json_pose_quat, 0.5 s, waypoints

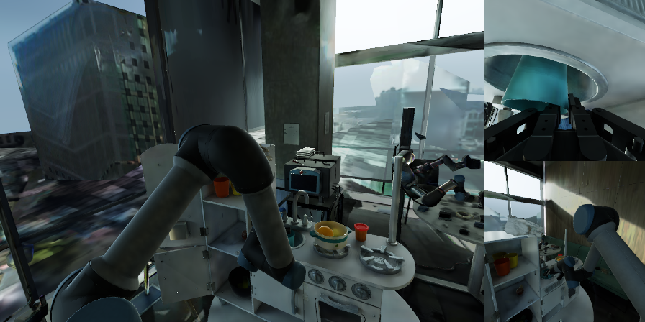R 718 92 25, 74 25 -63, -40 91 -11, 9. Camera -84 -367 585, 77 60 -24, 60 -80 -7
{"arm": {"position": [0.718, 0.092, 0.025], "rotation": [0.431, -0.210, 0.877, 0.039], "gripper": 0.009}}

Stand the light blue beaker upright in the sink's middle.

{"arm": {"position": [0.718, 0.093, 0.018], "rotation": [0.430, -0.210, 0.877, 0.040], "gripper": 0.000}}
